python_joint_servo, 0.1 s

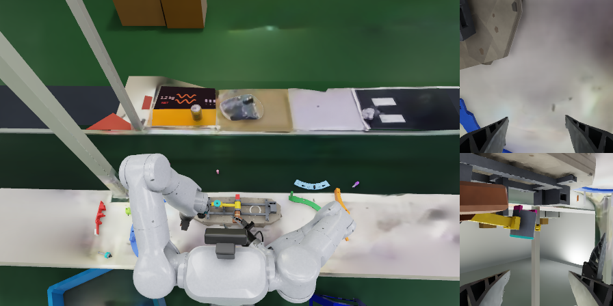R joints -26 -49 -55 -122 -150 34 67, 258 14 138, 70 70 -14, -71 70 1, 45. L joints 137 83 -105 -129 -87 34 -4, 268 219 128, 5 31 -95, -100 8 -3, 45. Camera -124 -32 1317, 53 4 -85, 3 -100 -2
right.servo_j([-0.451, -0.863, -0.963, -2.128, -2.612, 0.598, 1.173])
right.gripper.move(0.045)
left.servo_j([2.399, 1.445, -1.830, -2.248, -1.525, 0.587, -0.076])
left.gripper.move(0.045)

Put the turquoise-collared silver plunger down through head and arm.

left.servo_j([2.397, 1.435, -1.792, -2.282, -1.503, 0.580, -0.045])
left.gripper.move(0.046)
